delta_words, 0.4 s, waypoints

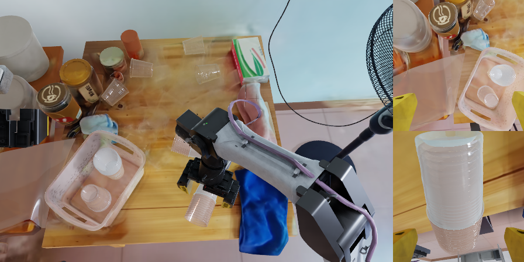R 21 725 166, -11 92 -37, 93 -4 -37, 83. L -342 488 245, 0 89 47, 100 1 -3, 94. Camera 795, 0 90 43, 100 0 0

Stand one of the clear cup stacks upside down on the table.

R left 7 down 38 near 7 tipaway 1 tipleft 2 close 1
